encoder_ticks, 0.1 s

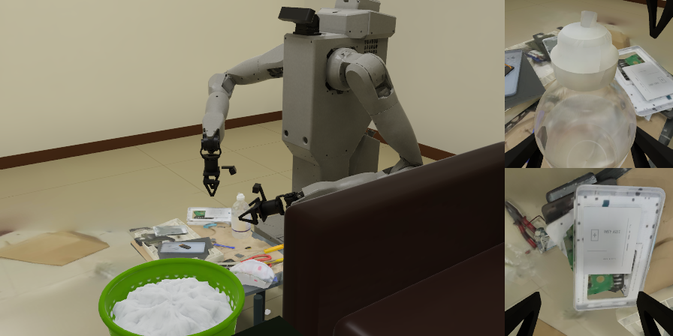R joints -33 -67 72 117 37 4 68, 362 -272 129, -1 1 -100, 55 83 0, 84. L joints -23 20 -27 -108 0 7 17, 360 -33 110, 60 -72 -34, -77 -64 1, 71. Camera 1373 1485 967, -54 -77 -34, -82 57 0
1674,1281,2864,3376,2470,2098,2827,84,1781,2278,1738,817,2049,2129,2247,71

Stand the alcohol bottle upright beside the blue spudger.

1674,1281,2864,3376,2470,2098,2827,84,1781,2278,1738,837,2046,2111,2242,63
